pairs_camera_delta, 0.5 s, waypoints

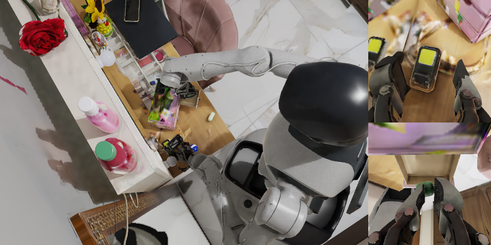R 20 -134 1432, 26 26 93, 20 -96 21, 12. L -58 107 1471, -66 -36 66, 67 -67 32, 60. Camera 1508, 0 -21 -98

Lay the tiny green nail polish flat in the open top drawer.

R: position x=+1 y=+6 z=+30 rotation rx=+0.1 ry=+0.0 rz=+0.0 grip=-12 | L: position x=+0 y=+0 z=+0 rotation rx=-0.1 ry=+0.0 rz=-0.1 grip=-1
